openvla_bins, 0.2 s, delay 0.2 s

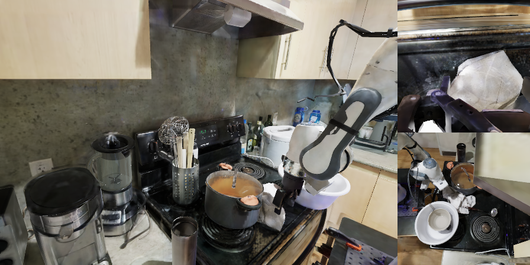R 327 296 742, -11 94 32, -81 11 -58, 84. Camera 574, 3 -95 -31

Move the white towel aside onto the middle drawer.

128 138 132 128 128 128 255
